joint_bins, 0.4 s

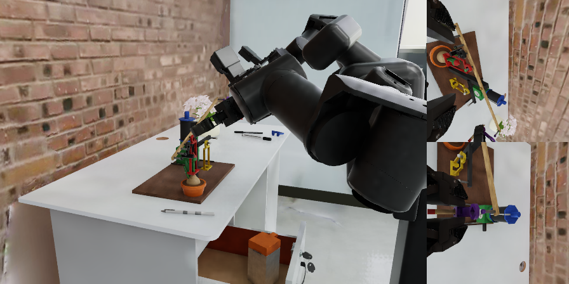R joints 30 -123 -51 -150 -156 -6 -69, 410 -138 199, 72 1 -70, 1 -100 -1, 18. L joints 52 80 73 -153 132 28 35, 379 146 225, 73 -51 -46, -42 -86 27, 82. Camera 55 958 423, 34 -90 -27, -94 -35 0

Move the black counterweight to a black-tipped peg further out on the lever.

128 128 128 128 128 128 128 0 118 203 96 125 147 55 206 254
